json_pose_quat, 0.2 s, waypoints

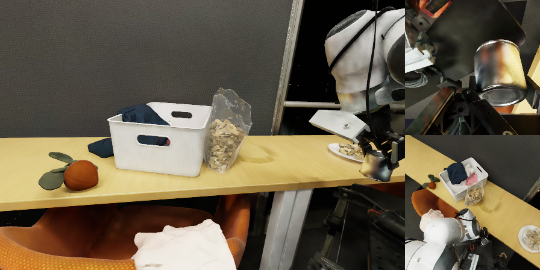R 308 -215 108, -36 -42 -83, 76 -65 1, 58. Camera 346 421 292, 62 -72 -31, -74 -67 6
{"arm": {"position": [0.308, -0.215, 0.108], "rotation": [0.124, 0.870, 0.397, -0.263], "gripper": 0.058}}

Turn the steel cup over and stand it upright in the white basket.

{"arm": {"position": [0.310, -0.216, 0.110], "rotation": [0.123, 0.868, 0.400, -0.267], "gripper": 0.018}}
